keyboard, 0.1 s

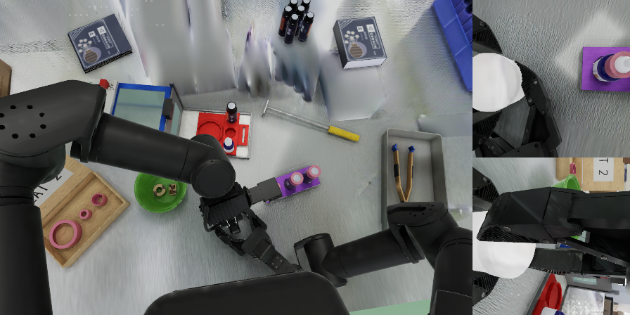R -32 809 58, -71 32 63, 66 0 75, 72. L -21 769 52, 0 100 -1, 37 -1 -93, 73. Camera 830, 0 96 27, 100 0 0

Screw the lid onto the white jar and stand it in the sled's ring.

R> a1 r1 x8 L> e4 x41
